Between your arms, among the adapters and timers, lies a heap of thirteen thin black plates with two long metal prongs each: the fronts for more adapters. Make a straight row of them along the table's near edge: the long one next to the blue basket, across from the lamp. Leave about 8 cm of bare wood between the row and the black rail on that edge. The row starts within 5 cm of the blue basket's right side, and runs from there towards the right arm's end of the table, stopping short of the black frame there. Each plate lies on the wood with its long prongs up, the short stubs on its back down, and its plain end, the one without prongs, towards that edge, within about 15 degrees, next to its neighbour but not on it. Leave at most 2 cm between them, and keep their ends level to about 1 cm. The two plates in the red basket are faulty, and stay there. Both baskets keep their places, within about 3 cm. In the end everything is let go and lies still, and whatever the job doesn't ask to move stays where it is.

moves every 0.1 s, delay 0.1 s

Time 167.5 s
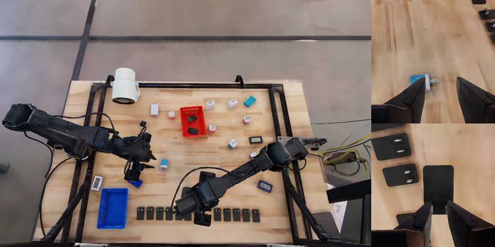C566 R521743275503600500494500600015 L470729310565575486479500402029

R506508489497439501504
R505509489497439502500
R505509489497440502490
R505509488496441502490
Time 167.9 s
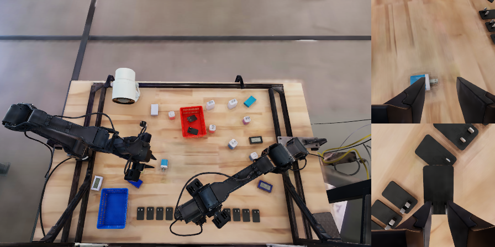C566 R523746272503600497428504570015 L470729310565575486479500402029

R505509489496441503504
R504508492497457502500
R503505495498473501490
R501502498499489501490
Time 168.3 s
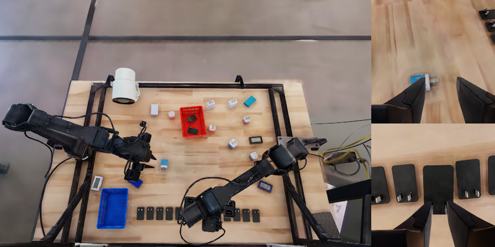C566 R525749268504600493400505505015 L470729310565575486479500402029

R501501499500496500504
hold
R499499500500500500490
hold
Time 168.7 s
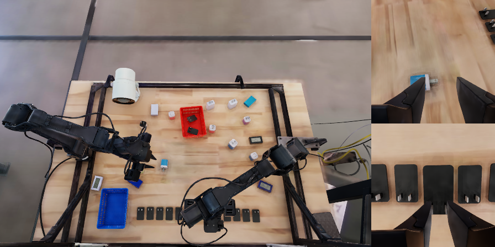C566 R525749267504600493400504501015 L470729310565575486479500402029

R499500500500500500504
hold
R500500501500500500490
hold
